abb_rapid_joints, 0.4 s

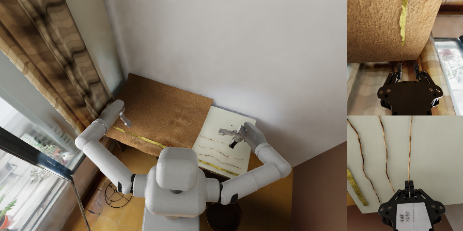R joints 98 62 -129 -83 35 30 50, 414 -388 67, 4 8 -100, 93 -37 1, 1. L joints -100 53 127 -70 6 4 -67, 485 507 128, 10 36 -93, -96 27 1, 29. Camera -165 21 1366, 52 3 -85, 9 -100 3
T_ROB_R: MoveAbsJ [98.4,62.4,-128.5,-83.4,34.9,29.5,50.1], vmax, fine, tool0;
T_ROB_R: g_MoveTo 1.5;
T_ROB_L: MoveAbsJ [-100.3,52.7,126.5,-70.1,6.2,4.1,-66.6], vmax, fine, tool0;
T_ROB_L: g_MoveTo 28.9;

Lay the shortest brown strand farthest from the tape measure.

T_ROB_R: MoveAbsJ [93.3,62.1,-128.3,-77.8,31.7,28.2,49.8], vmax, fine, tool0;
T_ROB_R: g_MoveTo 0.0;
T_ROB_L: g_MoveTo 30.1;
